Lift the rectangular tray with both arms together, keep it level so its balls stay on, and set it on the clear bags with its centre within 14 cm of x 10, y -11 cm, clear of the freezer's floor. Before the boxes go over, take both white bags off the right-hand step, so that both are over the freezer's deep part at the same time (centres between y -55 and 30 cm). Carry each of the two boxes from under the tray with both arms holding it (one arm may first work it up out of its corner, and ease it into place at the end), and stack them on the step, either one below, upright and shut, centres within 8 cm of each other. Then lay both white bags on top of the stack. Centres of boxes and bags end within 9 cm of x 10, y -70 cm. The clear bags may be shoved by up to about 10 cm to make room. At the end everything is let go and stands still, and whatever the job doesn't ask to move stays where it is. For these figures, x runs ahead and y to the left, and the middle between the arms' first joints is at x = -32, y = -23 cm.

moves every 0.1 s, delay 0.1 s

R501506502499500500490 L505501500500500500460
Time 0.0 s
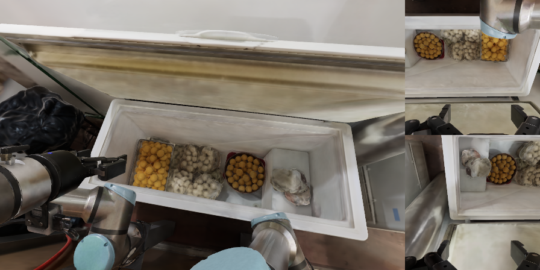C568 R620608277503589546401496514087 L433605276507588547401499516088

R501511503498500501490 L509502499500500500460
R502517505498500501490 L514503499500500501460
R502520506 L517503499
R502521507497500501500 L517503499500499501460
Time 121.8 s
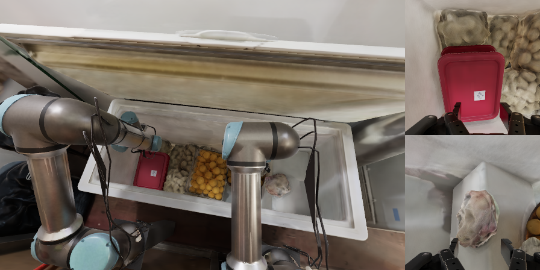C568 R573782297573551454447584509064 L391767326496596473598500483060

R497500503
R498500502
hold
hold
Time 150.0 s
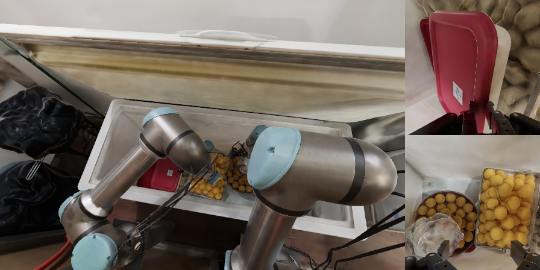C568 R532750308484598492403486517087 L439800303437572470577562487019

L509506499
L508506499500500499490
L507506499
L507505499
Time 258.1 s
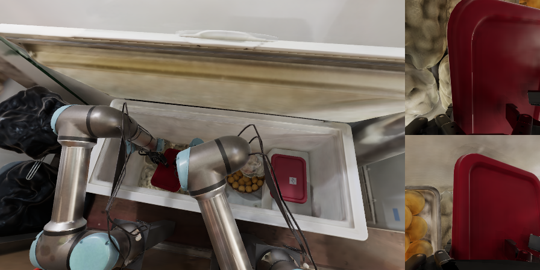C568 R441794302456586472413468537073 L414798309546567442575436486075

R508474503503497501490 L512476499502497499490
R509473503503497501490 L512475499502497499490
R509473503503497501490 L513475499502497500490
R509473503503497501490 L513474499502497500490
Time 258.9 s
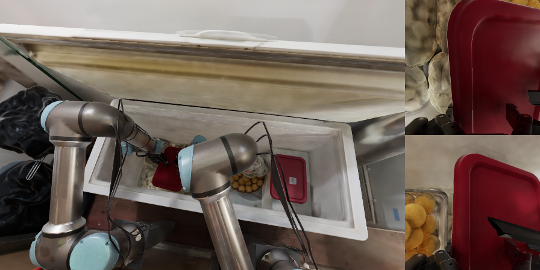C568 R445784303457586473411466532073 L418788308549569446576436488075

R514477503502498500490 L519479499502497499490
R515477502502497501490 L520479499502498499490
R515477502502497501490 L520479499502498499490
R515477502503497501490 L520478499502498499490
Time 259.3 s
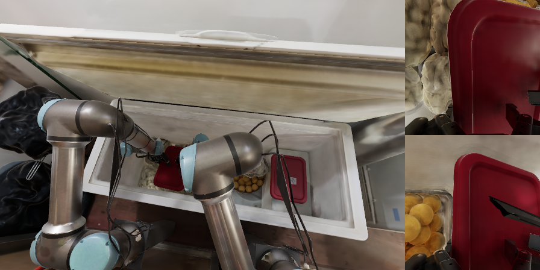C568 R449780303458587474411466530073 L421784308550569448576436489075

R514479502502498501490 L518480500
R515480502502498501490 L520482500502498499490
R517482502 L521484500
R519483502502498501490 L523485500502498499490
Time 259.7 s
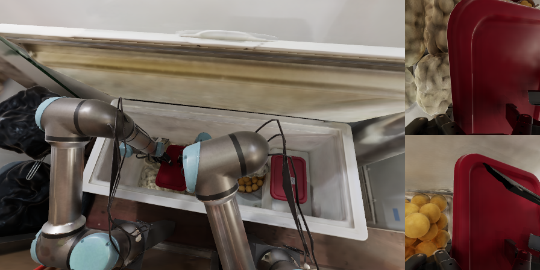C568 R453776303459587474410465527073 L425779307551570450576436489075

R520484502 L525486500
R520484502502498500490 L525486501
R521485502 L526486501502498499490
R521485502502498500490 L526486501
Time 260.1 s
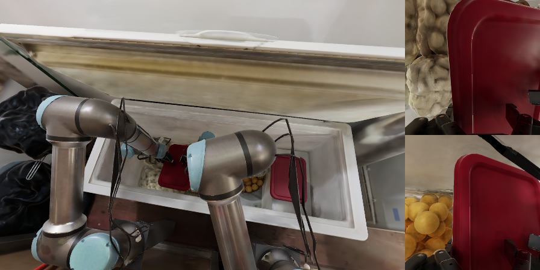C568 R458773303459588475410465526072 L430777307552571452576436489075

R519486502 L524487501
R519487502 L524488501
R520488502502499501490 L525490501502499499490
R521489502 L526491501
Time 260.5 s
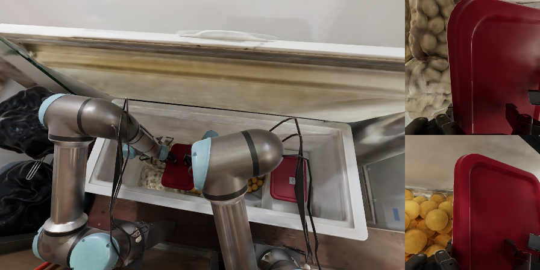C568 R463770303460588475409465524072 L435774307552571453577436490075

R522490502 L527491501
R522490502502499501490 L528491501
R522490502 L528491501502499499490
R523490502 L528491501
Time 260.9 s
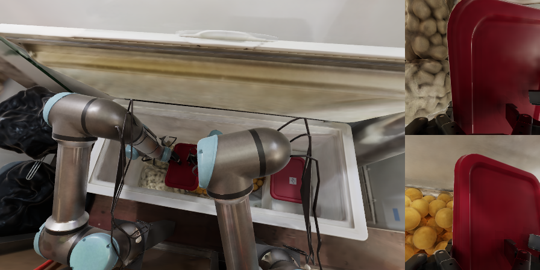C568 R468769303460588476409465523072 L440773307553571454577437489075

R520491502502499500490 L526492501
R521491502 L526492501
R521491501 L527492501
R522491501 L527492501501499499490
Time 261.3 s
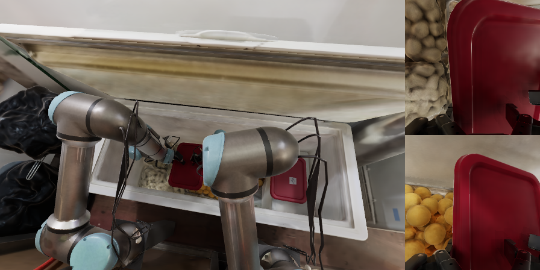C568 R474768304460589476409465522072 L446772307553572455577437489075

R522491501502499501490 L528492500
R523491501 L528492500
R523491501 L529492500502499499490
R523491501 L529492501
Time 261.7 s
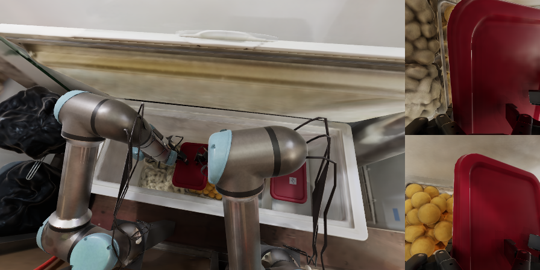C568 R479766304460589477409465522072 L452771307554572456577437490075

R520491501 L526492501
R520491500501499500490 L526492501
R520491500 L526492500
R521492500 L527492500502500499490
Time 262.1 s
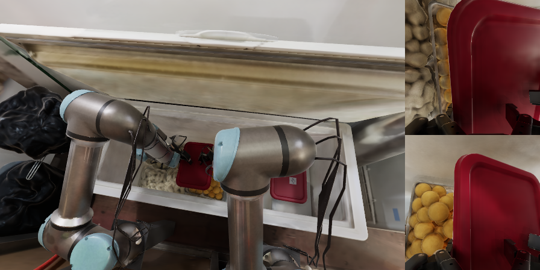C568 R485765304461589477409465521071 L457769307554572457577437489075

R522492500502499501490 L528493500
R523492499 L529493500
R523492499 L529492500
R523492499 L530492499
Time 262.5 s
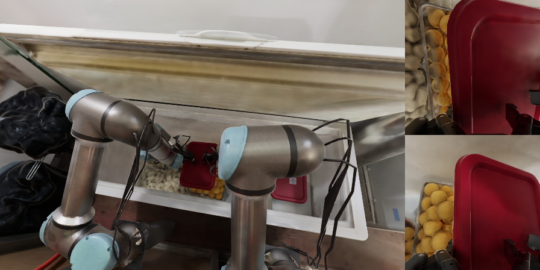C568 R490764304461589478409465520071 L463769307554573458577437489075

R520492500 L527493500501500499490
R520492500 L527493500
R521493499 L527493500502499498490
R521493499501500500490 L528493499
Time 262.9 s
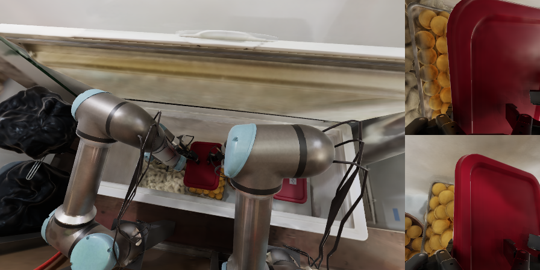C568 R496763303461589479409465520070 L468768307554573458577437489075

R522493498 L529493499
R523493497 L530493497
R523493497 L530493497
R523493498501499501490 L530493498
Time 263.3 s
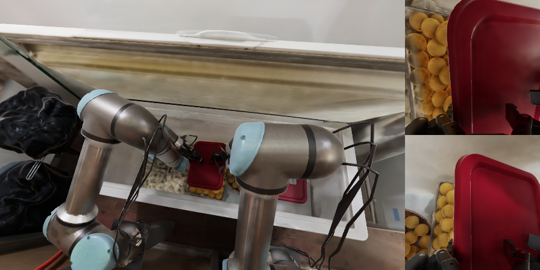C568 R502762303461590479408465519070 L474767306555573460577437489075

R521494498 L528494498
R521494498 L528494498
R521494497 L528494498
R521494497 L529494498
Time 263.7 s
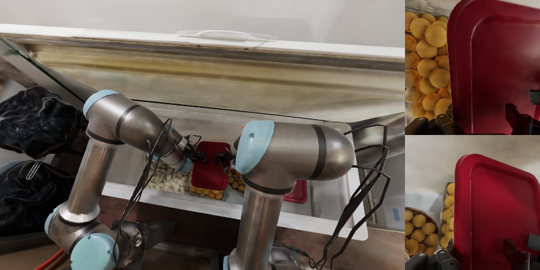C568 R507761303461590480408465519070 L479766306555573460577437489075

R522494497 L529494497
R522495496 L529494497501500499490
R522495496 L530494497
R523495496501500500490 L530494497
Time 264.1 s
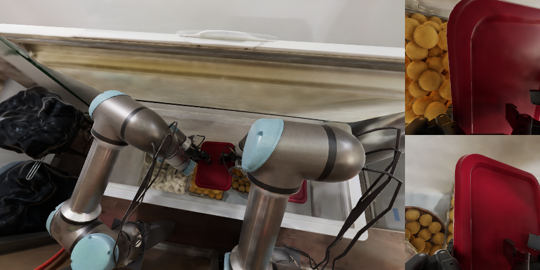C568 R513761302461590480408465518070 L485765305555573460577437489075

R520495497 L528495498
R520495496 L528495497
R521495496 L528495497
R521495496 L529495497502501499490
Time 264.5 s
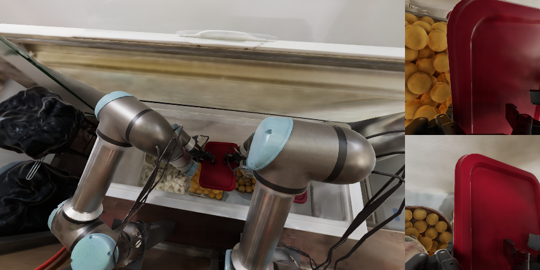C568 R518760302462590480408465518070 L490765305555574460577437489075

R522495496 L530495497
R522495495 L530495497
R523495495 L530495496
R523495495 L530495496
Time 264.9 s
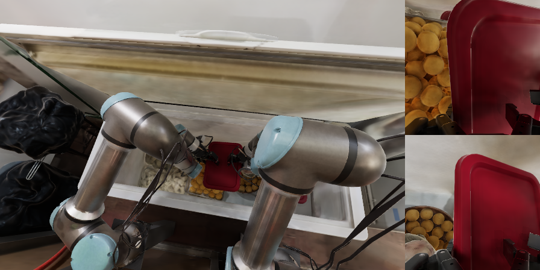C568 R524759301462590480408465518070 L496764304555574461577437488075

R520496496 L528495496
R520496496 L528495496
R520496496 L528496496
R521496496 L528495496
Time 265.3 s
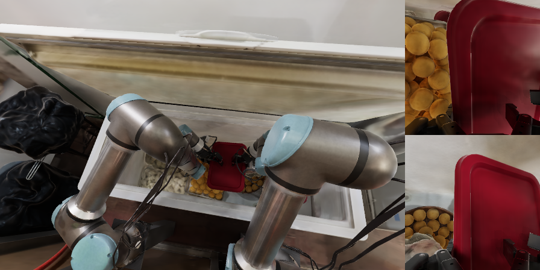C568 R530759300462590480408465518070 L502764303555574461577437488075

R522495495 L529495496
R522495495501500501490 L530495496
R522495495 L530495496
R522496495 L530495496
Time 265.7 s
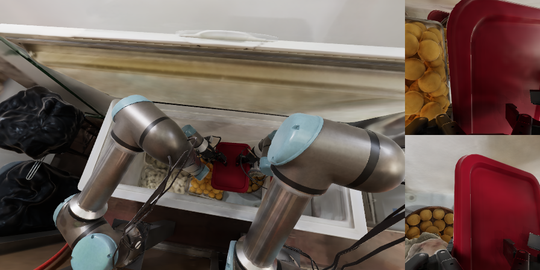C568 R535759300462590481408465518070 L507763303555574461577437488075

R520496495 L527495496
R520496495 L527495496
R520496495 L528495496
R521496495 L528495496501500498490
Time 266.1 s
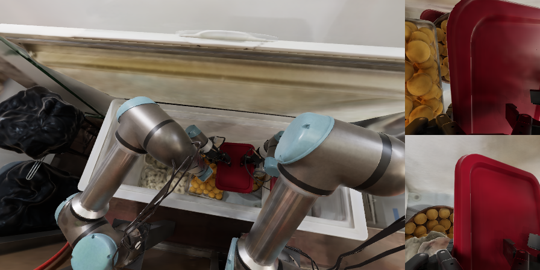C568 R541758299462591481408465518069 L513763302555574461577437488075

R521496495 L529495496
R522496495 L529495496
R522495495 L530495496
R522495495 L530495496
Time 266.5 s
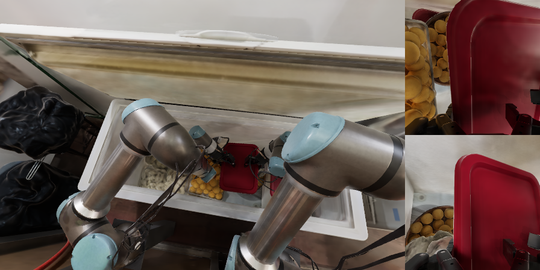C568 R547758298462591481408465518069 L519763301555574461577437488075

R519496495 L527495497
R519496495 L527495497
R519496495 L527495497
R520496495 L528495496
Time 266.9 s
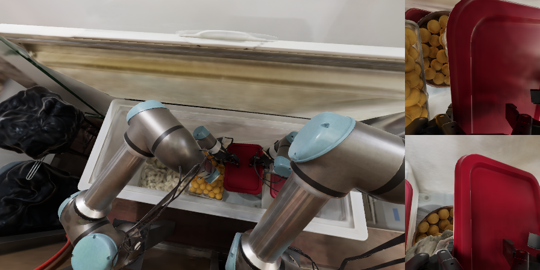C568 R552757297462591481408465518069 L524762300555574461576437488075

R521496494 L529494496
R521496494501500501490 L529494496
R521496494 L530494496
R522496494 L530494496502501499490
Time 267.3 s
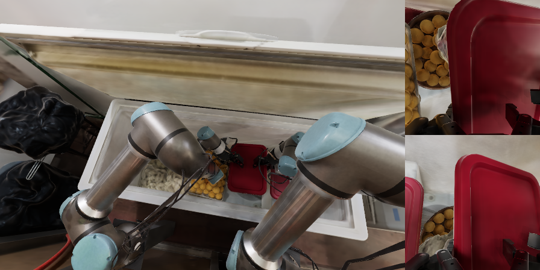C568 R558757297462591482408465518069 L530762299555574461576437488075

R519496494 L527495496
R519496494 L527495496
R519496494 L527495496
R520496494 L528495496
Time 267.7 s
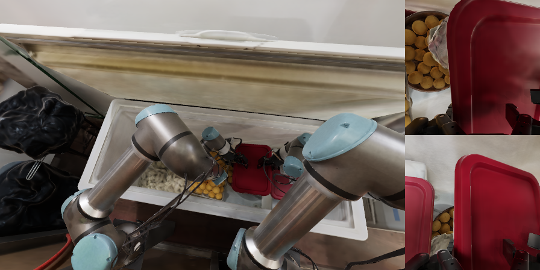C568 R564756296462591483408465517069 L535761299555574462576437487075

R521496494 L529495496
R521496494 L529495495
R521496494 L529495495
R521496494 L529495495
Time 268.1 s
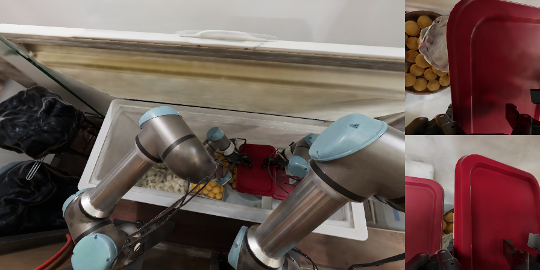C568 R569756295462591483408465517069 L541761298555574462576437487075

R518496494 L527495496
R518497494 L527495496
R519497494 L527496496
R519498494 L528496495
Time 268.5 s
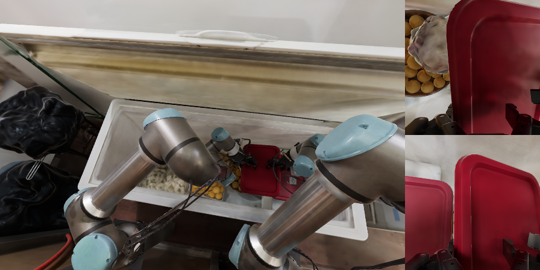C568 R575755294462591483408465517069 L547761297555574462576437487075

R520498494 L528496495
R520499494 L529497495
R520499493 L529497495
R518500494500500502490 L526497495
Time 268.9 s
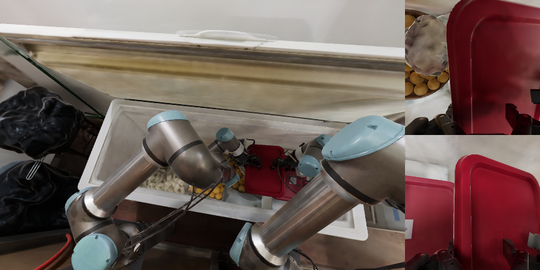C568 R581755294462591483408465517069 L553761297555574462576437487075

R518501493 L526498495
R518502493 L526499495501500500490
R519503493 L527500495
R519503493500500503490 L527500495
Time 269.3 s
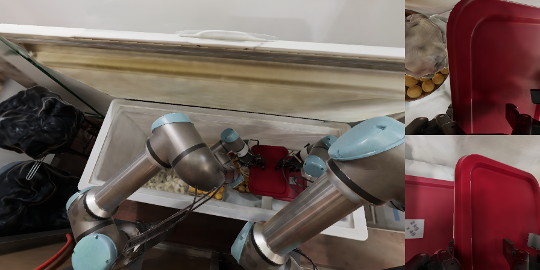C568 R586756293462591483408465517068 L558761296555575462576437487075

R519503493 L527500495
R515503494 L523499495501500500490
R514503494 L522500495
R512503494 L521500495
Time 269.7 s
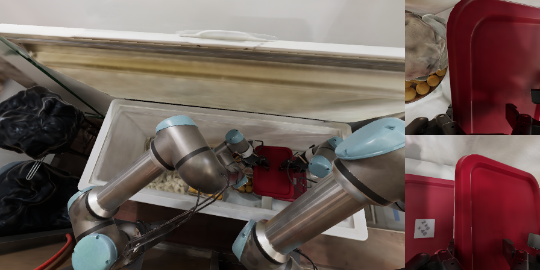C568 R592757292461591484408464517068 L563762295555575463577437487075

R512503494 L521500496501501501490
R511503494500500502490 L520500496
R510503494 L519500496
R509503494 L518500496
